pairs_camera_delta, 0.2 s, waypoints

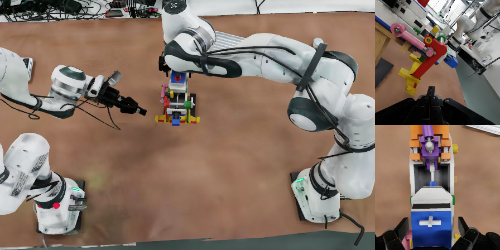R -35 -199 1161, 0 42 91, 100 4 -2, 87. L -176 -52 1138, 90 40 18, 1 39 -92, 0. Camera 1221, 0 -43 -90

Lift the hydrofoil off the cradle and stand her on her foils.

R: position x=+0 y=+7 z=+8 rotation rx=-0.1 ry=-0.3 rz=+0.0 grip=+1 | L: position x=+0 y=+0 z=+0 rotation rx=-0.1 ry=-0.1 rz=+0.0 grip=+1
